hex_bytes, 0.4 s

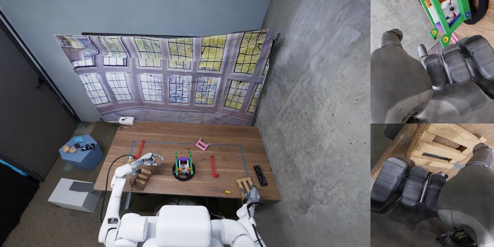R 479 1223 401, -11 86 49, -98 0 -22, 71, tips -63 -129 234, -59 -212 234, -23 -147 130, -4 -151 127, 16 -156 123. L -160 1071 539, 91 27 -32, 23 32 92, 37, tips -71 143 224, -69 188 224, -30 149 127, -9 149 125, 11 154 120. Camera 1293, 1 76 65, 100 -1 0

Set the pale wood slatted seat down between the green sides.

8557D988D82980E8283A680080080080080080080080080080080080080080080080080080080080080095F800800800800800800800800800800800800800800800
